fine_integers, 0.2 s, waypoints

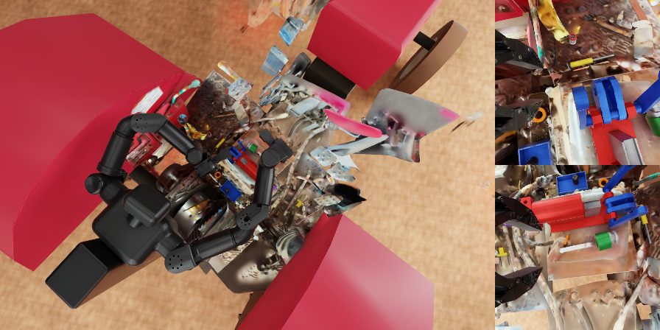R 588 -246 241, -7 -1 -100, 98 -18 -6, 65. L 383 18 130, 19 17 -97, -26 -94 -22, 56. Camera 324 -289 1586, 12 10 -99, 66 -76 0
58778,-24554,24076,-23897,-19826,877,6540,38327,1799,13034,-29020,4136,-2513,5622

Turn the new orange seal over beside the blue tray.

58774,-24562,24089,-23892,-19838,884,6586,36851,-665,12727,-29057,5352,-1650,5646
